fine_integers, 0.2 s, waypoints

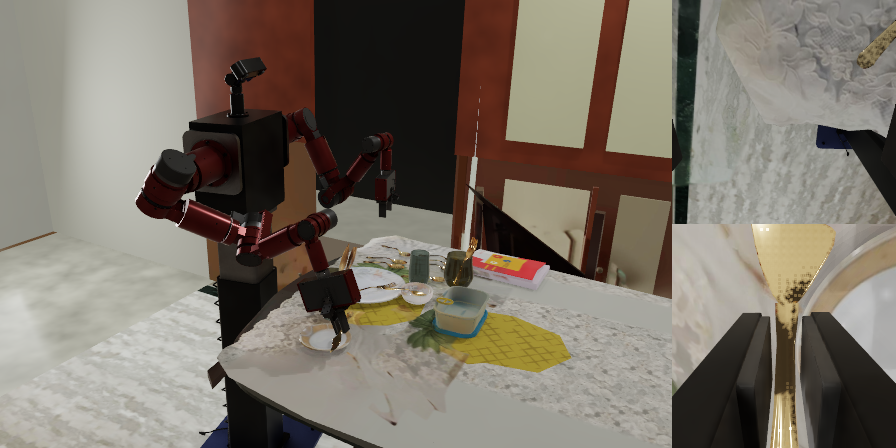R 488 -387 69, 37 -8 -93, -93 7 -37, 11. L 381 434 120, 2 -1 -100, 3 -100 1, 78. Camera 937 -1680 859, -32 88 -34, 94 34 0
48777,-38685,6879,-19472,21318,-4629,1085,38092,43445,11960,31344,396,348,7785

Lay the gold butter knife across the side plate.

48391,-38671,6259,-19483,21361,-4554,402,38092,43445,11960,31344,397,348,7786
